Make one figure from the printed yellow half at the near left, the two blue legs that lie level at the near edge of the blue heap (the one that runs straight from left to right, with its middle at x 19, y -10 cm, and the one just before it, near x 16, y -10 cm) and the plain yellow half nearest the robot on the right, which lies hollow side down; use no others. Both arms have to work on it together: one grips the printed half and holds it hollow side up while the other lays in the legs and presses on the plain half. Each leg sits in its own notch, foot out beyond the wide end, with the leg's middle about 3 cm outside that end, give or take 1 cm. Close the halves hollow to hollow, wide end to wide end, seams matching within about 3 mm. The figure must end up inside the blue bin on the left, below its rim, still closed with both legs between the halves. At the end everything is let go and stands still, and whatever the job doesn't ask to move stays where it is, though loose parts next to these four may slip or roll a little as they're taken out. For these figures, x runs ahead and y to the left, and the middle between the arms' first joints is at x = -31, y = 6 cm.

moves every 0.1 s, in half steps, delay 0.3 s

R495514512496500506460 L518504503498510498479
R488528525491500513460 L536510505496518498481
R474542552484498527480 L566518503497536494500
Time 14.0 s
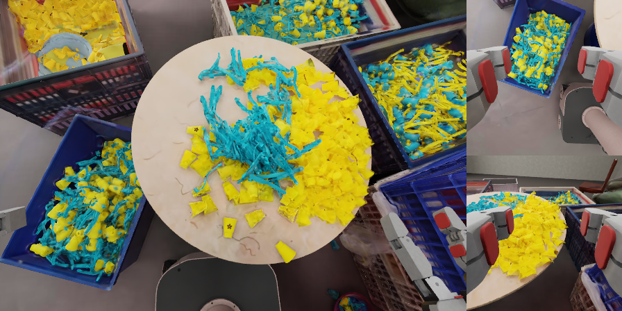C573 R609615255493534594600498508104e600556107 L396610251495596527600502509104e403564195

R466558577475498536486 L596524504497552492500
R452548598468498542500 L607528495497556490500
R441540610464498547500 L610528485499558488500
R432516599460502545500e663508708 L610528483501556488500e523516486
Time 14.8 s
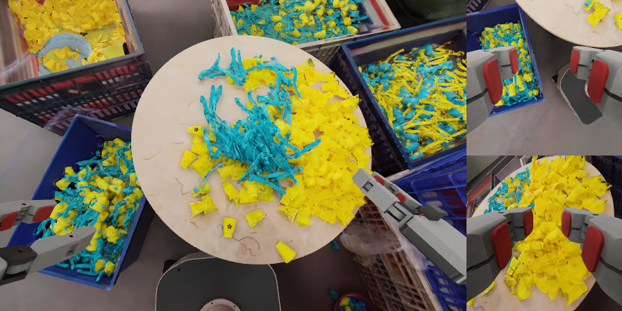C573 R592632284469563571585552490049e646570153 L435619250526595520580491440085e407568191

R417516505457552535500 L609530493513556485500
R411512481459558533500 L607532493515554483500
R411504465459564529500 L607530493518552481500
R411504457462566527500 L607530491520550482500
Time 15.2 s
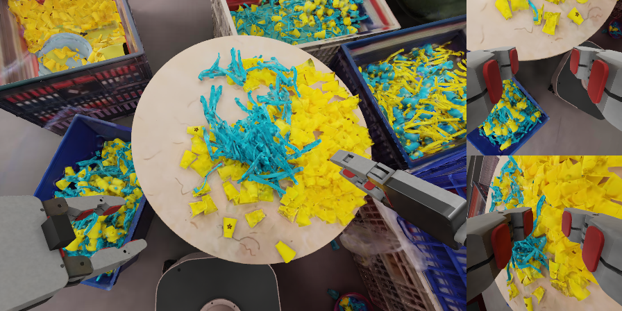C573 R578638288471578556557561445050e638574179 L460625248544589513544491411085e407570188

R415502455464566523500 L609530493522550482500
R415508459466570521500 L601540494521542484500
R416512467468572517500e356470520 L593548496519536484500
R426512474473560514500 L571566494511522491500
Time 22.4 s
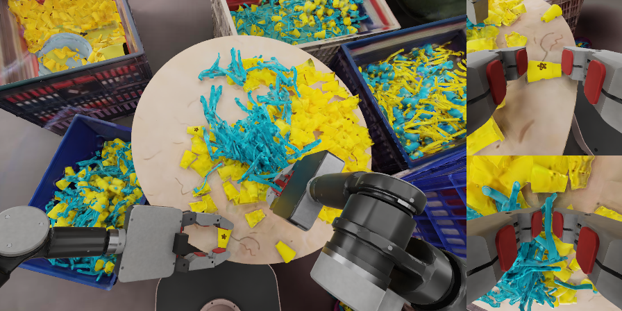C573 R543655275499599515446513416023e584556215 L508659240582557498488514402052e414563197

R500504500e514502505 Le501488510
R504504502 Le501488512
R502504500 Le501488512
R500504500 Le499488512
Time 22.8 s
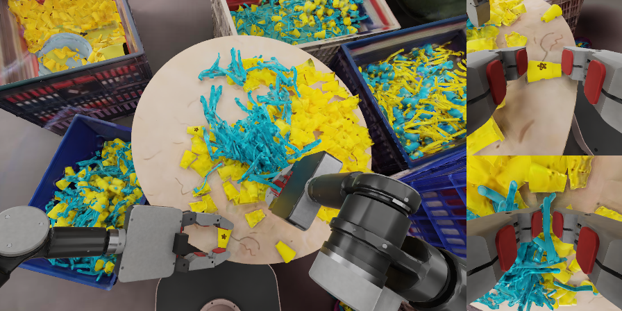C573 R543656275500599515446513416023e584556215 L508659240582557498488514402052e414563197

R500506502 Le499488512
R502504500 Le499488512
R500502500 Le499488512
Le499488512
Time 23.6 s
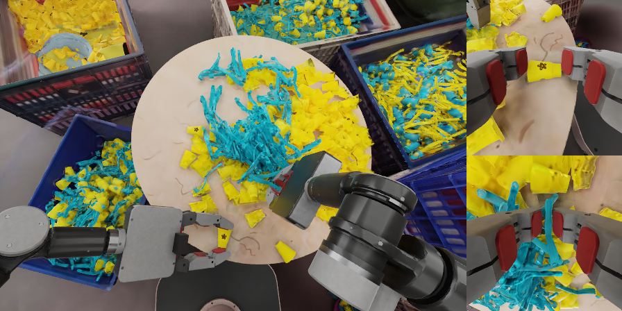C573 R543658276500599515446513417023e585556216 L508659240582557498488514402052e414563197

R500500500502500502495 L500496500
hold
Le501490508
R500500502500500500495 Le503488510
R500500502500500500495 Le503486514
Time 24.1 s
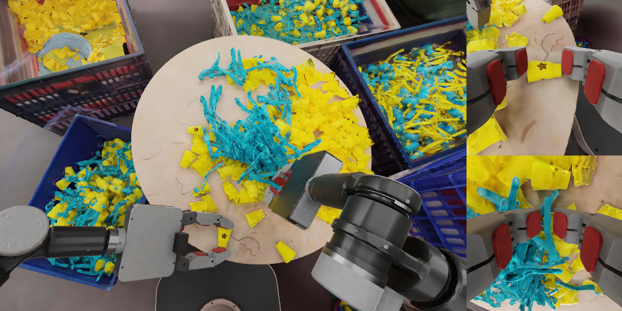C573 R543657276499599516446513417017e585556215 L508658240583556499488515402052e414563196

Le501484516
Le501482516
Le503482516
Le505482516
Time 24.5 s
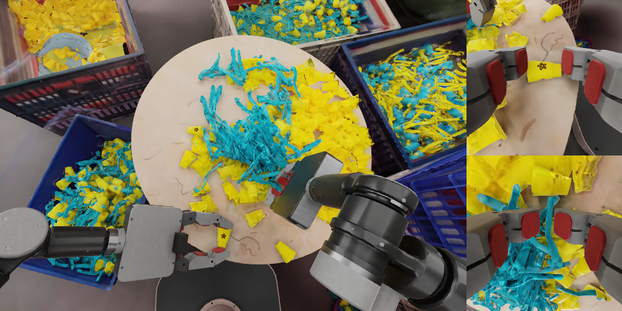C573 R544658276499599516446513417012e585556215 L508658240582557498488515402052e414564196

Le507482517
Le507480517
Le506480519
Le509480517
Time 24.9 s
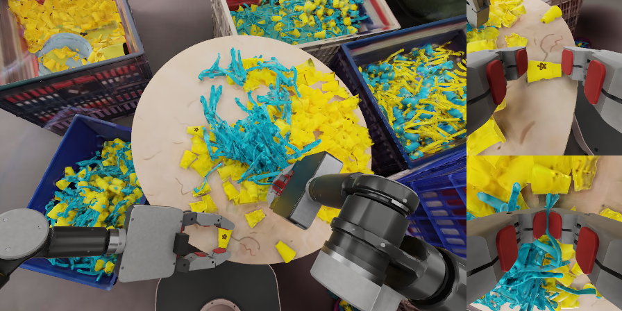C573 R544658276499599516446513417012e585556215 L508658240582557498488515402052e413564195

Le511480517
Le511480517
Le513480517
Le513480515
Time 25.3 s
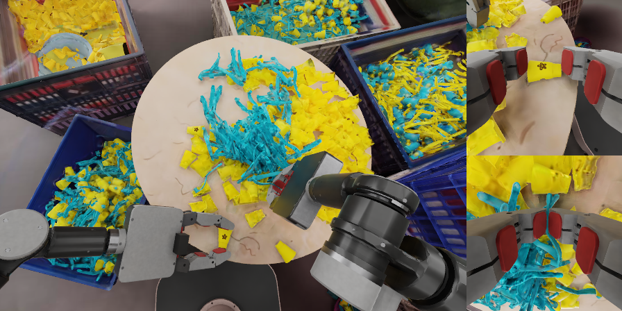C573 R544658276499599516446513417012e585556215 L508658240582557498488515402052e413564196

Le513480517
Le505488510
Le507488511
Le509488511
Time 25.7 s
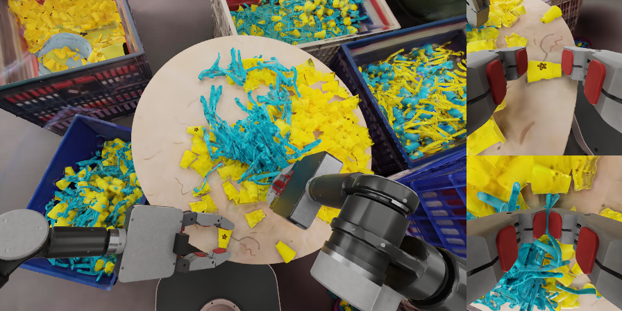C573 R544658276499599516446513417012e585556215 L508658240582557498488514402052e412564196

Le509488511
Le509488509
Le511488509
Le513486511
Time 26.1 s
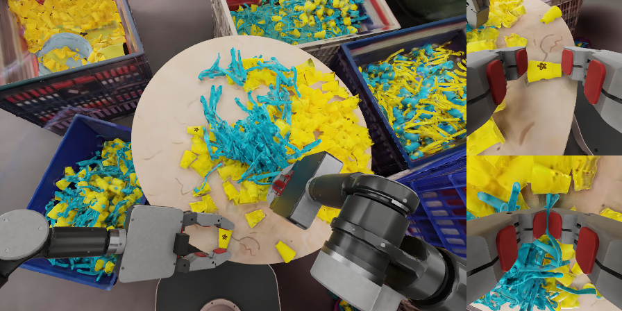C573 R544658276499599516446513417012e585556215 L509658240583556498488514402052e412564196

R500498498 Le513486511
R500492500 Le515488509
R500488500 Le515488509
R500486500 Le515488509
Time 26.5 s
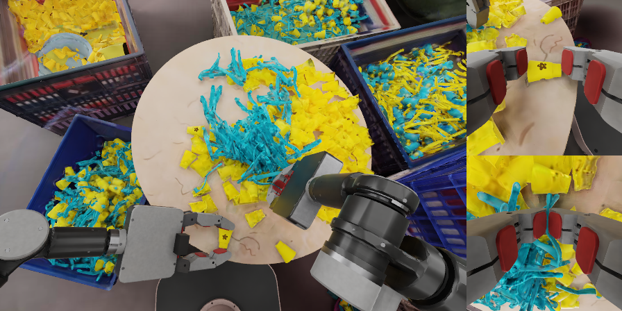C573 R544658276499599516446513417012e585556215 L509658240583556498488514402052e411564196

R500488500 Le515488507
R500490500 Le515488509
R500494500 Le515488507
Le517490507
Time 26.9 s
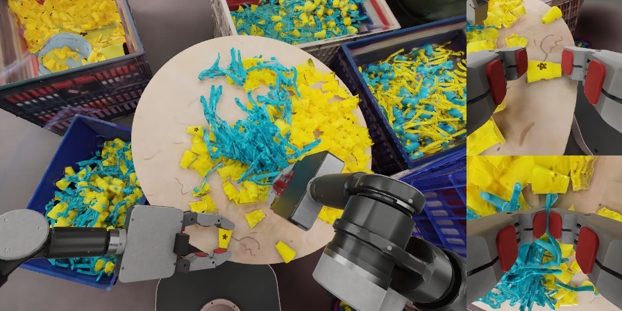C573 R543655275499599516446513417012e585556216 L508658240583556498488514402052e411564196

Le515488507
Le515488509
Le515488509
Le515488509
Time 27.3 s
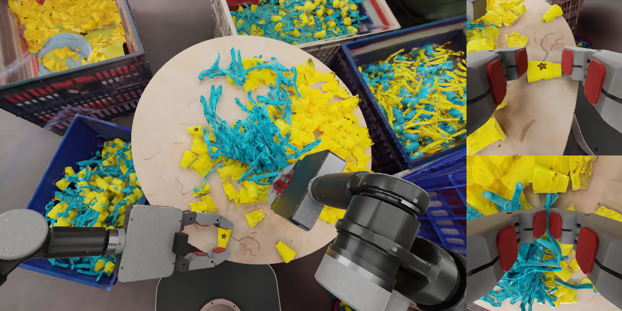C573 R543655275499599516446513417012e585556216 L508658240582557498488514402052e411564196

Le517490507
Le517490507
Le515488509
Le515488509
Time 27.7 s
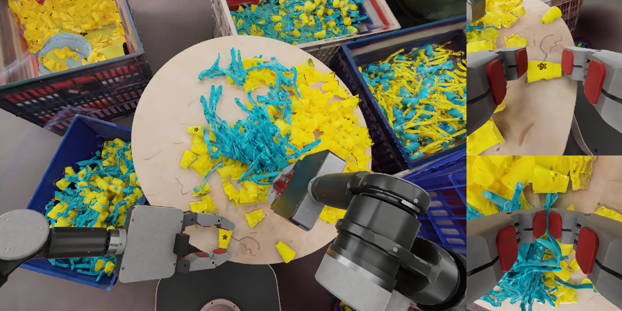C573 R543655275499599516446513417012e585556216 L508658240582557498488515402052e411563196

Le515488507
Le515488509
Le515488507
Le517490507
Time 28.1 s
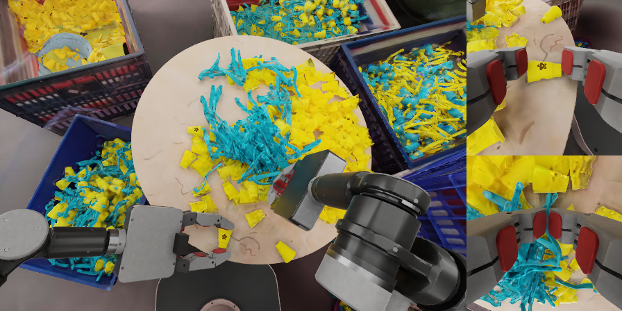C573 R543655275499599516446513417012e585556216 L508658240582557498488514402052e411564196

Le515488507
Le515488509
Le515488509
Le515488507
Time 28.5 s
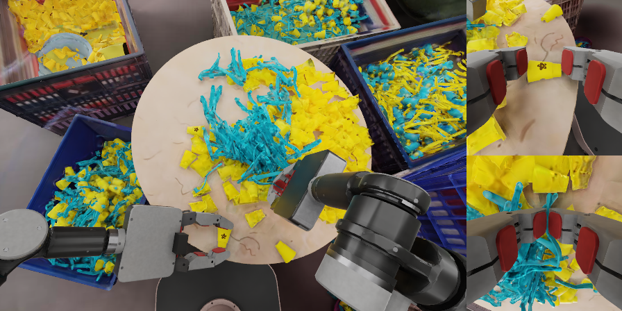C573 R543655275499599516446513417012e585556216 L508658240582557498488514402052e411564196

Le517490507
Le515488507
Le515488509
Le515488509
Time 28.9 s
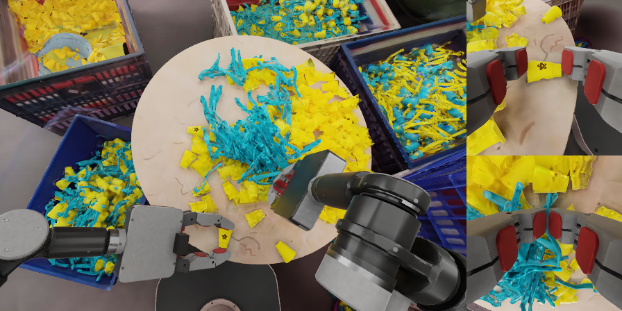C573 R543655275499599516446513417012e585556216 L508659240582557499488514402052e411563196

Le515488509
Le517490507
Le517490507
Le515488509
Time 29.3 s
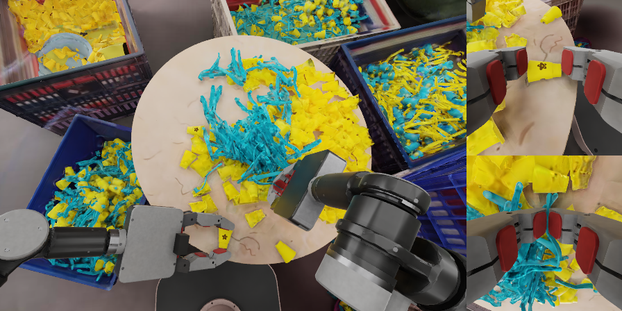C573 R543655275499599516446513417012e585556216 L509658240583556498488514402052e411563196

Le515488509
Le515488507
Le515488507
Le517488507
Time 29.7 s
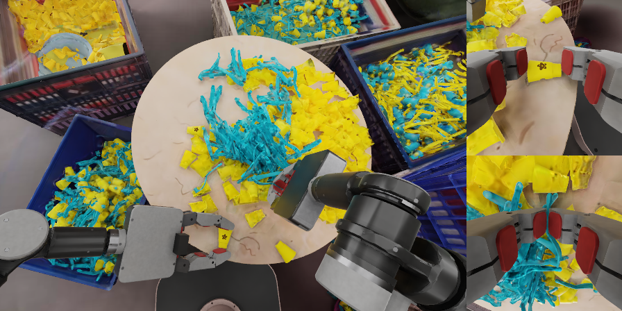C573 R543655275499599516446513417012e585556216 L508658240583556498488514402052e411563196

Le515488507
Le515488509
Le517488507
Le517490507
Le515488509
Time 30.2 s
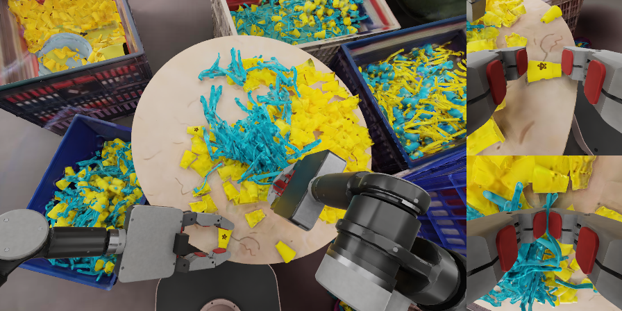C573 R543655275499599516446513417012e585556216 L509658240583556498488514402052e411563196

Le515488509
Le517490507
Le515488507
Le515488509
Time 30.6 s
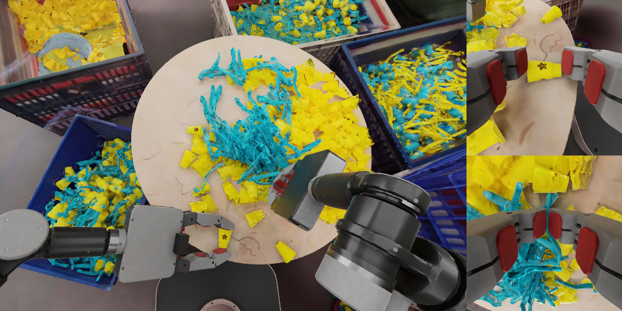C573 R543655275499599516446513417012e585556216 L509658240583556498488514402052e411563196

Le515488507
Le515488507
Le515488507
Le515488509
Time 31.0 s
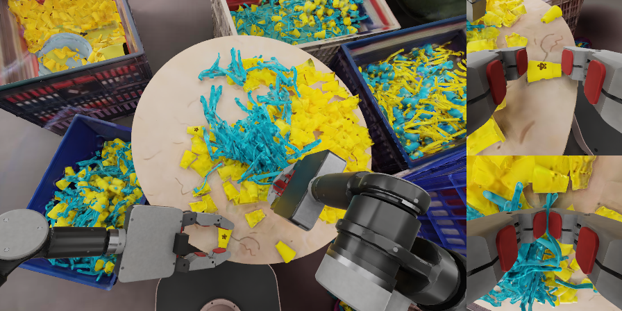C573 R543655275499599516446513417012e585556216 L508658240582557498488514402052e410565195

R500496498 L500500500500494500500e477534466
R498490496 L500500500500488502500e461558435
R497482490500498502500 L499506492500482502500
R495476486500494502500 L500504494500476500500
R489484483499484508500 L501504490500482498518
R483492483501474514500 L501504490500488498518
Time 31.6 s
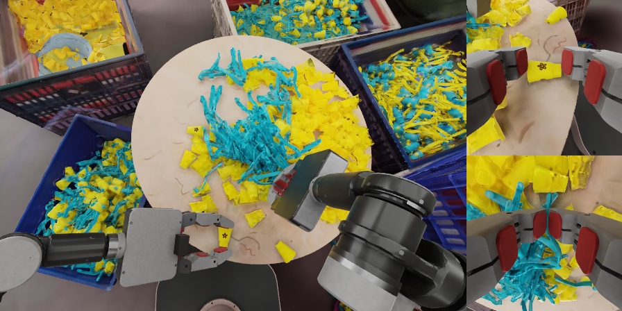C573 R543651275498599516447513416012e587557215 L509658241582557506498514401052e405572186

R487500483503468516500 L500502496500494500500
R485504483503464518500 L502500494
R485504483504464518500 L500494498
R485504483506464519500 L498488498
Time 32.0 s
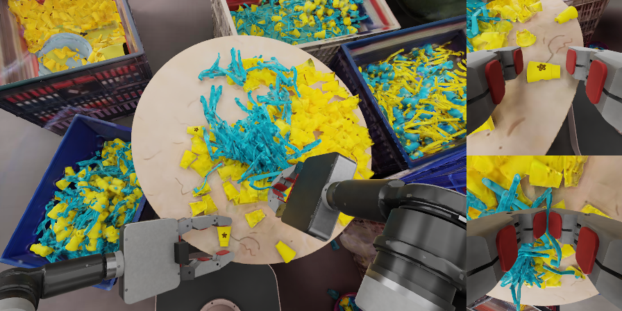C573 R540649271487598516462510408012e595562213 L508659240581557515509514401068e401579174

R487504483506464519500 L494464498
R487504483508464519500 L492444497
R485504483510466519500e545522470 L498450502518510501471
R486504481510466519500e541520469 L503460506536520505471
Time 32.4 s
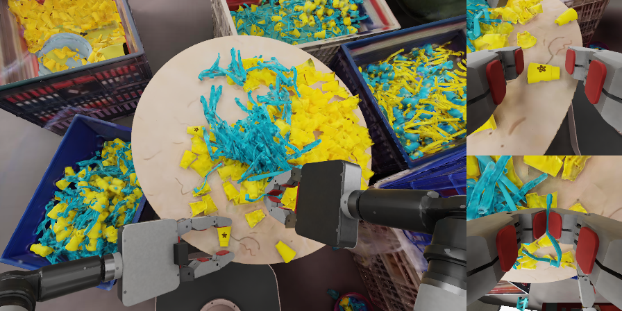C573 R535649268468594514489511401012e607567209 L508654241581556515509514401068e399579173

R485504483512468519500 L509472509550526508500
R489504485512472519500 L515480511559532509500
R493504487509480513500 L517484509561534511500
R499504494505490506500 L517484513563532511500
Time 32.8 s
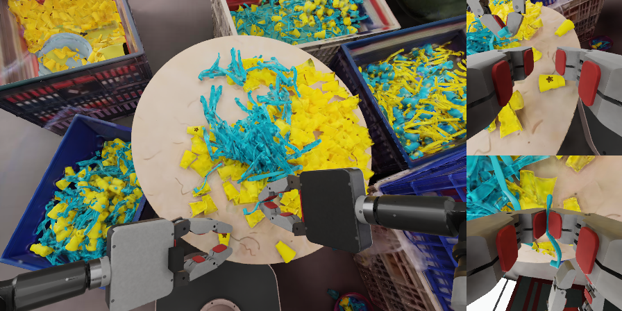C573 R531649264451586511514521403012e616570205 L508645242581555519495539408037e395579171

R498502496502496504500 L517484513563532511500
L515484511563532513500
L515484511563530515500e502504494
L517484511563530517500e505504492
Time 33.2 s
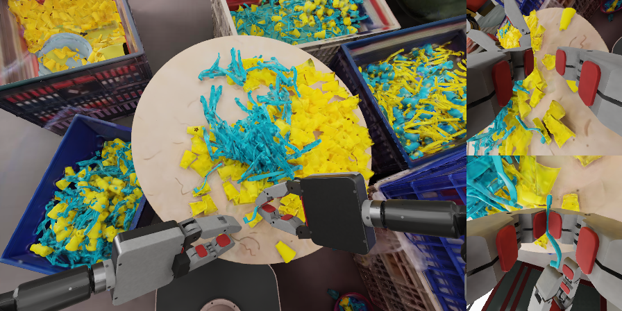C573 R530650262443582510522526406012e621571202 L511641246582552525470576442038e394579171

L515488507547522514500
L510492505531514509500
L506496500514508503500
hold
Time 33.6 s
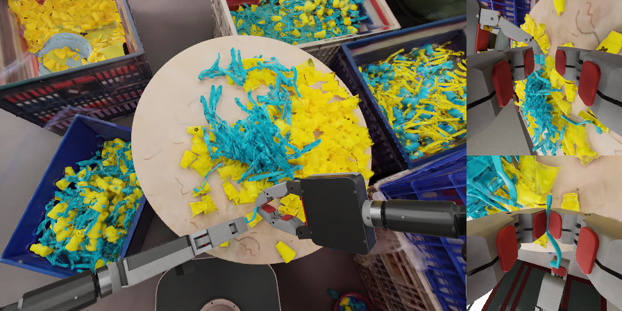C573 R530650262443582510522526406012e621571202 L514638249582549531452587488038e393579170

hold
hold
hold
L504502500492496501500
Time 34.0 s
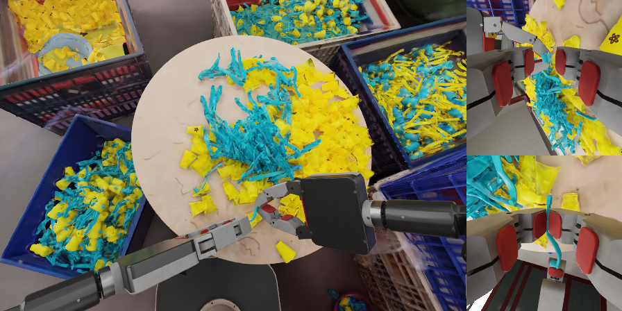C573 R530650262443582510522526406012e621571202 L515637250582548532451587496038e393579170

L508504501486492503500
L514502503484488503500
L514504503482486504500e555514487
L514502503482488503500
L510498503490494499500
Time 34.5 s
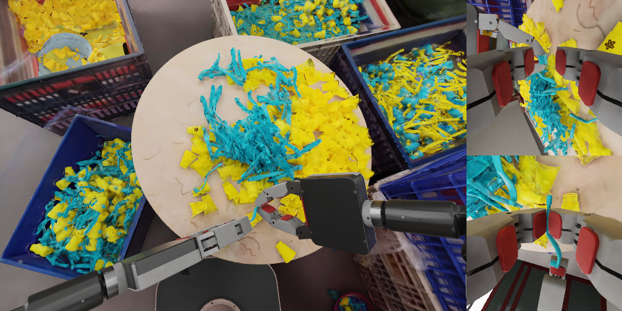C573 R530650262443582510522526406012e621571202 L516639249579553531449585484038e397580170

L508500503498498500500
L508506503498498502500
L510504501
L508504503498498500500
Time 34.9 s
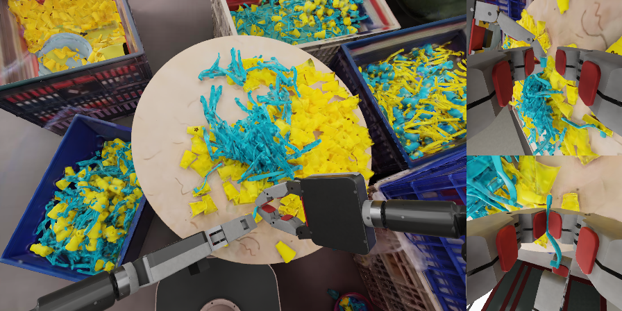C573 R530650262443582510522526406012e621571202 L518639250577556531450583475038e404582169

L506504502
L504502500
L504502500e514502497
L506504500e516500497
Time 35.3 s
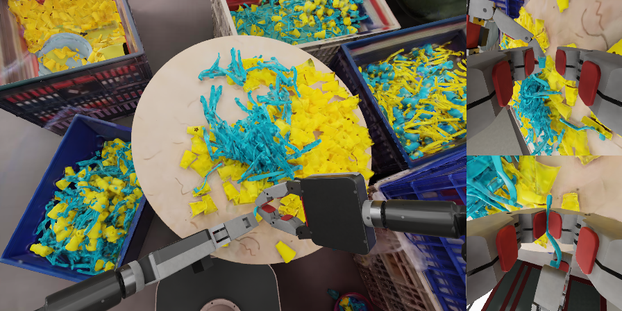C573 R530650262443582510522526406012e621571202 L519640250576557531449582473038e407582169

L506502500
L504502500
L504502502
L506502500
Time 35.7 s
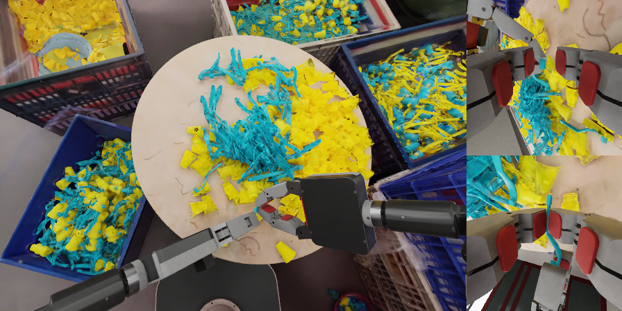C573 R530650262443582510522526406012e621571202 L520641251576557531450582473038e409582168

L504502500
L504502502
L504502502
L504502500
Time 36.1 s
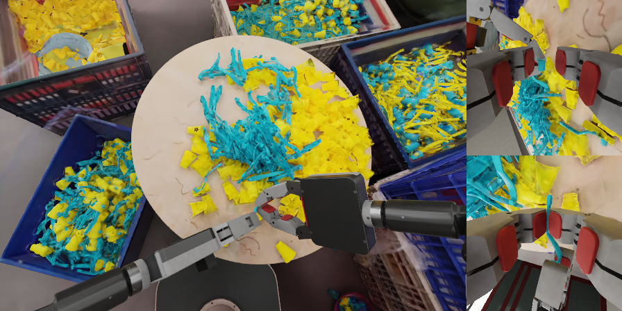C573 R530650262443582510522526406012e621571202 L521641251576557531449582472038e409582169

L504502500
L504502500
L504502500
L504502500
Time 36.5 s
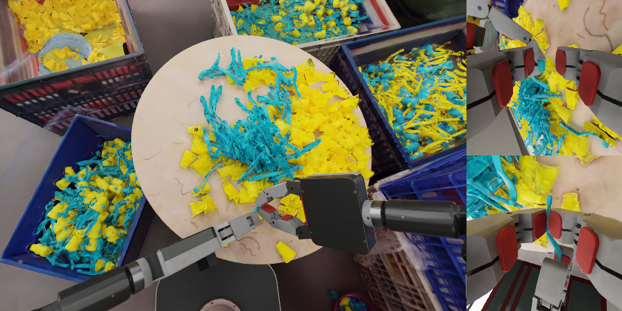C573 R530650262443582510522526406012e621571202 L522642251576557531449582472038e410582169

hold
L502500500498500500486
L500500500498500500486
hold
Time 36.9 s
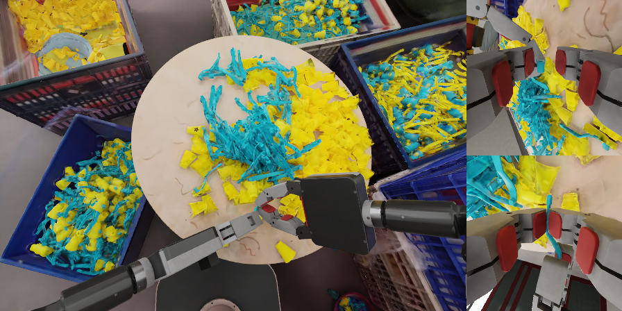C573 R530650262443582510522526406012e621571202 L522643251576557531449582472038e410582169

hold
hold
hold
L500500500500500500495
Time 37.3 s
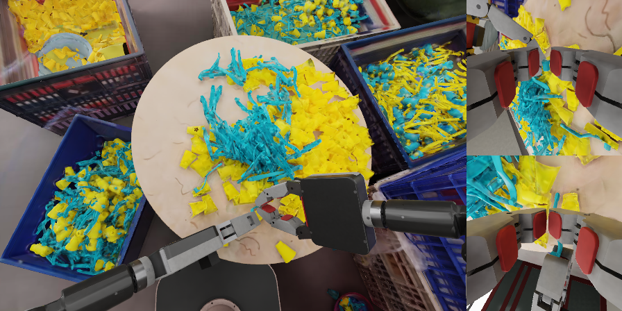C573 R530650262443582510522526406011e621571202 L522642252576557531450582472022e411582170

L500500500500500500495
hold
hold
hold
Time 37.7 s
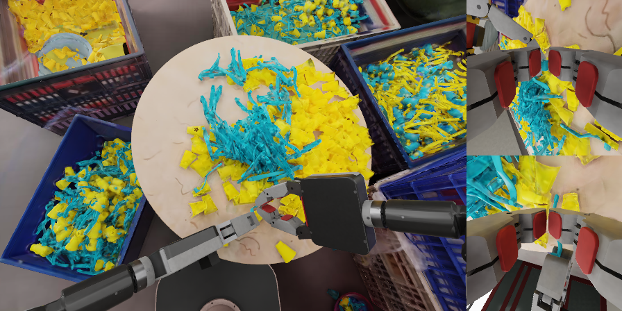C573 R530650262443582510522526406011e621571202 L522642252576557531450582472017e411581170

hold
hold
hold
hold
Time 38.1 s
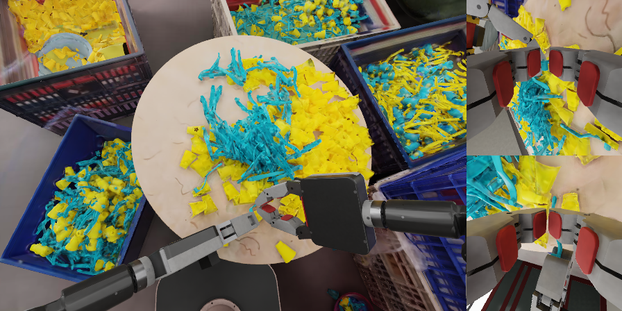C573 R530650262443582510522526406011e622571202 L522642252576557531450582472016e411581170

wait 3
R504494500500500500522 L500498500
R508488501500500500522
R514474497500500500505 L500494500
R518464496 L502488500
R518464497 L502482500
R518466499 L500478502500498498500
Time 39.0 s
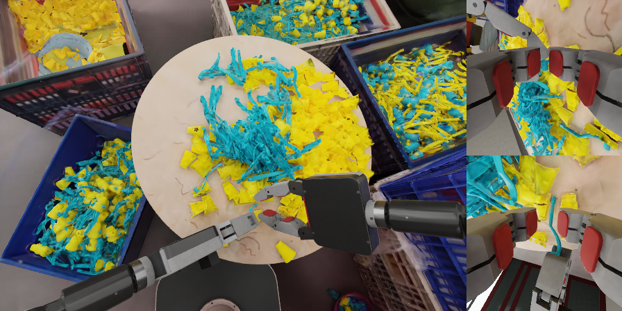C573 R532647261443582509522526406033e623571202 L522642251576557531450582472016e411581170

R512478499496500498500 L498482504491488491500
R504490498494502496500 L498490502483480485500
R500498498492502495500 L498496504478472476500
R496504498492502495500 L496500506470466469500
